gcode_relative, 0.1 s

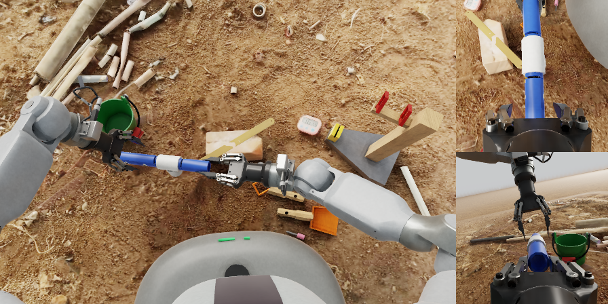R 383 92 229, 17 96 -22, 96 -21 -17, 32. L 420 266 198, -8 -50 -86, -98 20 -3, 67. Camera 148 25 1255, 26 0 -97, -2 -100 0

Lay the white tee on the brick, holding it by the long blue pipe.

T1 G91 G1 X0.4 Y0.5 Z-0.5 A-2.1 B-9.3 C2.2 S0.0
T2 G91 G1 X-0.1 Y3.0 Z-0.2 A-1.8 B0.4 C-0.1 S68.1
